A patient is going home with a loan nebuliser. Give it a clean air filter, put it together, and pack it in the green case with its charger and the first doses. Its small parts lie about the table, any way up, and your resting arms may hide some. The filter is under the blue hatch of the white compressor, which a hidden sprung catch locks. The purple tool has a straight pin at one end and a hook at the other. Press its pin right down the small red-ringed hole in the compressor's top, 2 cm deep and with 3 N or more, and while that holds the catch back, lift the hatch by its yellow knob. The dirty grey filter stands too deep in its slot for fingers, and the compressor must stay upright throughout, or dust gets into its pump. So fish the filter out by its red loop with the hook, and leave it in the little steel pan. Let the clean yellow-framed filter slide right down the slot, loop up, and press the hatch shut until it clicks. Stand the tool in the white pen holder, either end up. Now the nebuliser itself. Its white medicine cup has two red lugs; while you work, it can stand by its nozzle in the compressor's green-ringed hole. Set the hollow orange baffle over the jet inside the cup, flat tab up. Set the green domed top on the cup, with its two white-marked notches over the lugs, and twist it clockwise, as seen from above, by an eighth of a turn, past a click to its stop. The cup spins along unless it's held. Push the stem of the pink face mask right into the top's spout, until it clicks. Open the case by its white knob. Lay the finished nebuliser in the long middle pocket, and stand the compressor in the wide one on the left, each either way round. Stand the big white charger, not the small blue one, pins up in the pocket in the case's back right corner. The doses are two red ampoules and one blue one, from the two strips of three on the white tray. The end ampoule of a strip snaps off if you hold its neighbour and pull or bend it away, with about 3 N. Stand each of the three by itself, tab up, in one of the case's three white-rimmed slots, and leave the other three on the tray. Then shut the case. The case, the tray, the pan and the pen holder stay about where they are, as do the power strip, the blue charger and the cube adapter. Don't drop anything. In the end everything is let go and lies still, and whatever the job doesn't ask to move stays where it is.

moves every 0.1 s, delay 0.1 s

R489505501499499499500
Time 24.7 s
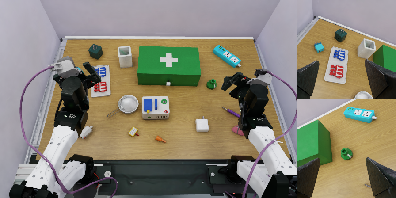C560 R596691383514519597591536480083 L439671383477508597593473524083

R478509502498498497500
R457519504495496494490
R445525506494497492490
R438527508494498489486
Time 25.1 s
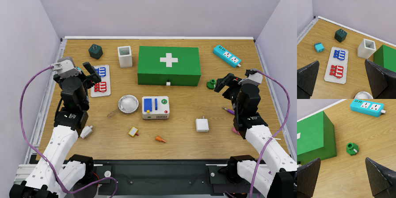C560 R582697383506525597594531486074 L439671383477508597593473524083

R438524510496500488492
R439518513498502488488
R437505519501502490492
R434499523503502492495
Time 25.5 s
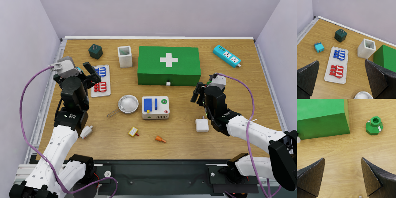C560 R556714384501540592599511494061 L439671383477508597593473524083

R432502522503502493500
R437505518502502494500
R442507515500502495500
R458502513500503496500
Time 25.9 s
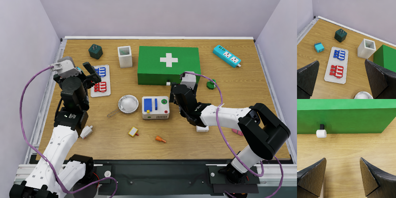C560 R536719387500542591600502499060 L439671383477508597593473524083

R471500511500503497500
R487496507501504498500
R497494505502505499500
R500493504502504500500
